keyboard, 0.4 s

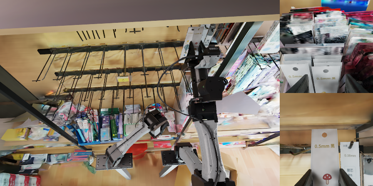R 198 350 451, -6 -47 88, 100 0 6, 33. L 103 1171 530, -7 53 85, 100 -1 9, 43. Camera 1420, -2 83 56, 100 2 0

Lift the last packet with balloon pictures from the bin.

R> a1 f8 w11 k2 x4 L> a1 f3 w6 x1
